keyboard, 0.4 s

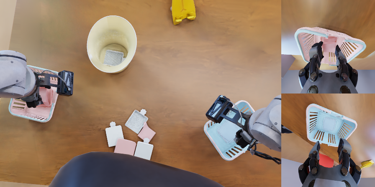R 289 929 65, 0 100 0, 61 0 80, 61. L -306 988 181, 0 100 0, 0 0 -100, 38. Camera 1055, 0 98 18, 100 0 0

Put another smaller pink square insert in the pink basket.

L> f1 z15
